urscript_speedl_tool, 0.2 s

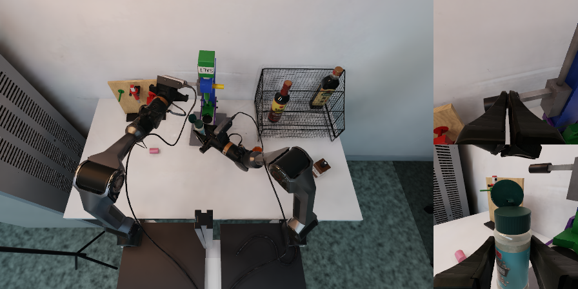R -53 792 475, -77 7 63, 63 0 78, 38. L -141 682 612, 27 29 92, 95 7 -30, 0. Camera 965, 2 89 46, 100 -2 0

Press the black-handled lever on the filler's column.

speedl(in_tool([0.017, 0.029, -0.008, -0.03, 0.00, 0.01]), a=5) # right
rq_move(199) # right
speedl(in_tool([0.020, -0.007, 0.026, 0.01, 0.13, -0.04]), a=5) # left
rq_move(255) # left
